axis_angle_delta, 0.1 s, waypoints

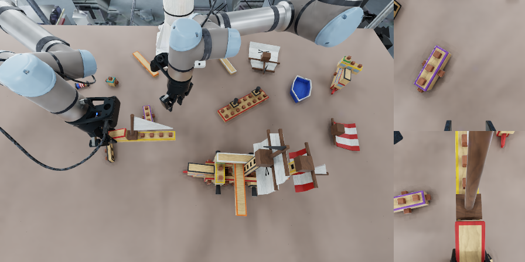R 549 -237 127, 1 18 -98, 100 -1 1, 32. L 416 -30 108, 3 -16 -99, -67 73 -14, 48. Camera 803 7 704, -42 7 -91, 6 100 5

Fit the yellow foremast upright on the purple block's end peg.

right position: -0.2 -3.4 0.0; rotation: -0.55 0.83 0.00 0.5; gripper: 0.0
left position: -1.5 -8.9 -1.0; rotation: 0.30 -0.05 -0.95 24.5; gripper: 4.7
